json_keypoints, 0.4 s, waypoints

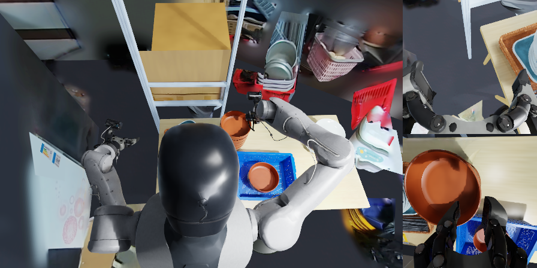R 537 -305 255, 38 10 -92, 3 -99 -10, 36. L 457 339 253, 78 -23 -58, -28 -96 -1, 121. Camera -43 -7 1246, 45 -3 -89, -3 -100 2
{"right": {"points": [491.4, -317.7, 365.7, 535.5, -277.7, 257.9, 537.5, -333.1, 252.5]}, "left": {"points": [363.5, 366.4, 323.0, 437.5, 271.8, 252.9, 477.3, 406.7, 253.9]}}

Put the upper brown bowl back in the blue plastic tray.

{"right": {"points": [492.4, -327.4, 352.4, 536.6, -287.4, 244.6, 537.8, -342.9, 238.9]}}
